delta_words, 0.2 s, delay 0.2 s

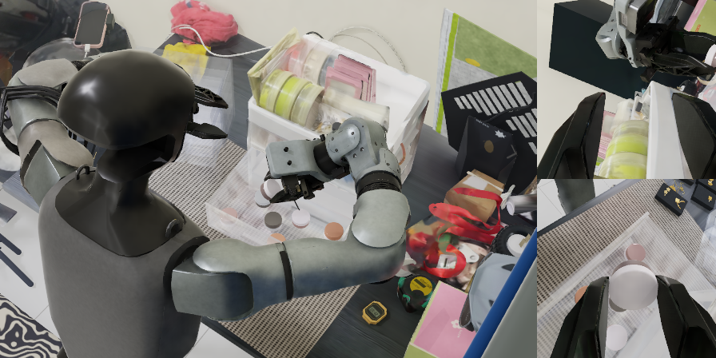R 8 883 642, -69 72 5, -21 -26 94, 29. L -71 816 719, 85 -14 -51, -6 93 -36, 44. Camera 1093, 0 80 60, 100 0 0

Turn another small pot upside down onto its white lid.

R left 16 up 15 away 14 tipnear 3 cw 20 tipleft 30 close 11 L right 1 down 4 near 2 tipaway 1
